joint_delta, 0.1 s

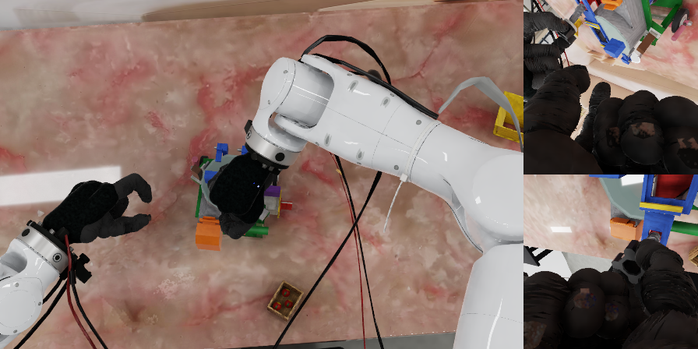R joints 0 -66 -16 -73 -116 -38 -79, 383 -2 223, -3 -1 -100, 68 -73 -1, 22, tips 14 -128 197, 9 -164 196, 8 -122 129, 21 -120 123, 32 -118 111. L joints 37 -9 -2 -119 -11 -10 20, 388 128 268, -8 -96 -28, 99 -6 -9, 17, tips -4 127 186, -6 160 188, -1 122 126, 9 123 120, 18 125 100. Camera 79 -20 1214, 34 -3 -94, -9 -100 0

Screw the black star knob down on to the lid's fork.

R500501500502500501496491t500500500i500499500 L500500500500500500500503t500500500i500500500m500500500r500500500
